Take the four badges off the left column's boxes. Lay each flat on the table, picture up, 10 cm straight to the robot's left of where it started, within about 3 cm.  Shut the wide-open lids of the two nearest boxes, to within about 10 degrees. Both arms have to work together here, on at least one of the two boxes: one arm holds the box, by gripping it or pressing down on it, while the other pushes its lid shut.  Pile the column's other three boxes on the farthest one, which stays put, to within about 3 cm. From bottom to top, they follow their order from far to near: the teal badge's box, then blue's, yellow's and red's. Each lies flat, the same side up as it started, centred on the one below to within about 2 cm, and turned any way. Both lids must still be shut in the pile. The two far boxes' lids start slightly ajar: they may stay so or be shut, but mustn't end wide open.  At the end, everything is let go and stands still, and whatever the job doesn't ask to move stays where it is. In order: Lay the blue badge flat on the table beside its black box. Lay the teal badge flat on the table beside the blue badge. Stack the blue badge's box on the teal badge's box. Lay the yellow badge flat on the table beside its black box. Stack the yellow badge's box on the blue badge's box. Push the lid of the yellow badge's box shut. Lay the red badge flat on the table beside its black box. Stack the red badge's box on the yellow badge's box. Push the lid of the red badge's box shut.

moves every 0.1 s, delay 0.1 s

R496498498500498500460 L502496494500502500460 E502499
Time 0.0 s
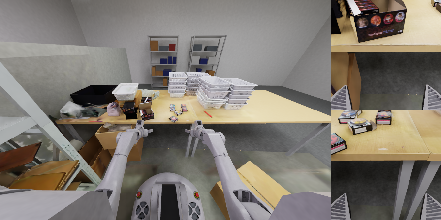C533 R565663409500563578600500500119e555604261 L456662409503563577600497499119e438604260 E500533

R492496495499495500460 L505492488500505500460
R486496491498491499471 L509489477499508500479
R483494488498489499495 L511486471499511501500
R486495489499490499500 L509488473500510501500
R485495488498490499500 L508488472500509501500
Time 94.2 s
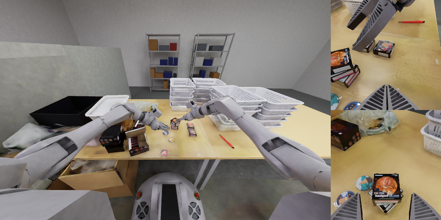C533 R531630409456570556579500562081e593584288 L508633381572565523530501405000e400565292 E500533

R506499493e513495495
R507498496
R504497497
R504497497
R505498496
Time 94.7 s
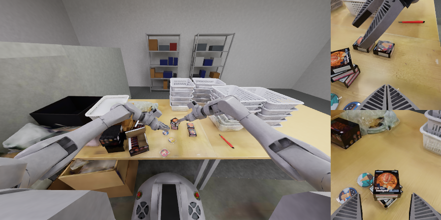C533 R533629406456570556579500562081e596583287 L508633381572565523530501405000e400565292 E500533

R504499495
R503501496e509496497
R503501498e508495498
R504498501
R501498501
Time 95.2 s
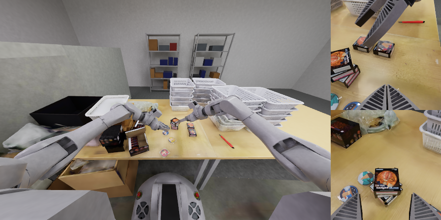C533 R535629405456570556579500561081e599582286 L508633381572565523530501405000e400565292 E500533

hold
hold
hold
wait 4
L500500500500500500540
L500500500500500500540
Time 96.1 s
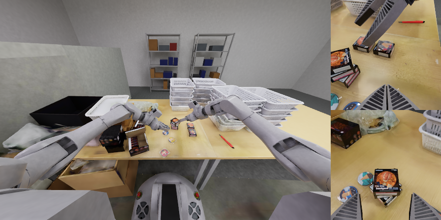C533 R535628405456570556579501561081e599581286 L508633381572565523530501405008e400565293 E500533

L500500500500500500540
L500500500499500500540
L500500500500500500533
L500500500500500500516
L500501500500500500505
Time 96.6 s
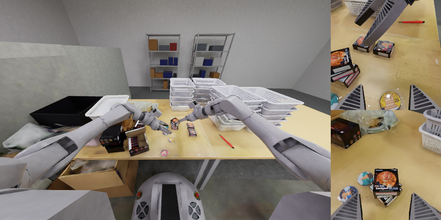C533 R535628405456570556579501561081e599581286 L508633381572565523530500405078e400565293 E500533

hold
hold
hold
hold
hold
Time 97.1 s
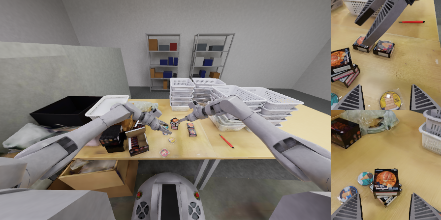C533 R535628405456570556579501561081e599581286 L508633381572565523530500405078e400565293 E500533

hold
hold
hold
hold
hold
